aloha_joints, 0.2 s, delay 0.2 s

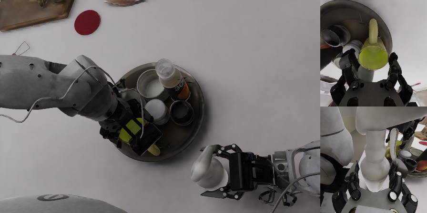R joints -41 -24 -9 -94 -75 -30 -54, 208 -114 125, -7 100 -6, 100 7 0, 87. L joints -12 -68 37 -101 44 -39 -27, 309 68 88, -12 -13 -98, -75 67 0, 88. Camera 130 -225 859, 29 27 -92, 8 -96 -26
[-0.217, -1.188, 0.654, -1.759, 0.766, -0.684, -0.475, 0.73, -0.711, -0.417, -0.162, -1.641, -1.300, -0.518, -0.949, 0.72]

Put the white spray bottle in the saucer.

[-0.242, -1.186, 0.663, -1.775, 0.748, -0.682, -0.474, 0.81, -0.707, -0.423, -0.159, -1.642, -1.302, -0.519, -0.945, 0.42]
